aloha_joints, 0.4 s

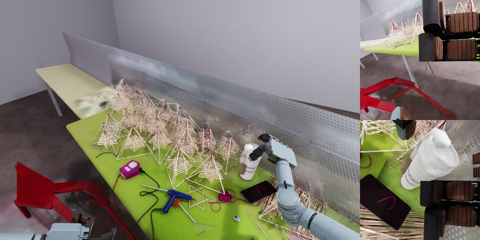R joints 130 -81 36 45 -68 -52 -43, 633 -369 173, 26 43 -87, -72 68 12, 123, tips -76 -50 122, -115 -188 105, -91 -201 101, -14 -82 63, 5 -92 53. L joints -81 -75 -125 77 -77 -108 -1, 363 359 27, 82 32 -47, 32 -94 -7, 147, tips -81 47 121, -118 210 87, -92 222 82, -12 82 61, 8 92 52. Torso joints 174. Base. Camera 53 -3 740, 83 0 -55, 1 -100 1
[-1.414, -1.312, -2.184, 1.348, -1.347, -1.877, -0.013, 1.00, -0.081, 0.047, 0.121, -0.118, 0.210, 0.087, -0.092, 0.222, 0.082, -0.012, 0.082, 0.061, 0.008, 0.092, 0.052, 2.264, -1.406, 0.624, 0.784, -1.186, -0.912, -0.747, 0.85, -0.076, -0.050, 0.122, -0.115, -0.188, 0.105, -0.091, -0.201, 0.101, -0.014, -0.082, 0.063, 0.005, -0.092, 0.053, 0.174, 0.000, 0.000, 0.000]

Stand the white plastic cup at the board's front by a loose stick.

[-1.414, -1.312, -2.184, 1.348, -1.347, -1.877, -0.013, 1.00, -0.081, 0.047, 0.121, -0.118, 0.210, 0.087, -0.092, 0.222, 0.082, -0.012, 0.082, 0.061, 0.008, 0.092, 0.053, 2.267, -1.431, 0.617, 0.751, -1.192, -0.938, -0.744, 0.86, -0.076, -0.050, 0.122, -0.115, -0.188, 0.105, -0.091, -0.201, 0.101, -0.014, -0.082, 0.063, 0.005, -0.092, 0.053, 0.174, 0.000, 0.000, 0.000]
